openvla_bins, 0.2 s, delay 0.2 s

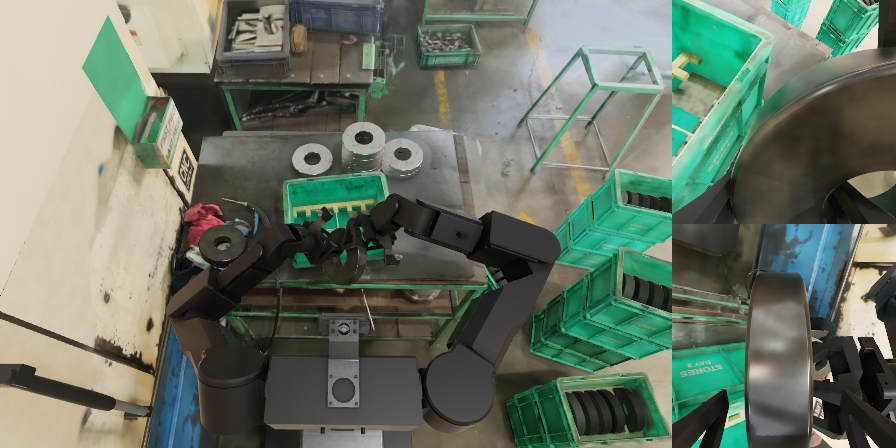R 49 56 1018, -58 54 60, -76 -9 -65, 73. L -5 54 1083, 73 9 68, 48 63 -61, 54. Camera 1245, 0 -51 -86

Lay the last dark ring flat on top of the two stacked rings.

134 123 123 127 128 128 189 128 128 128 128 128 128 32
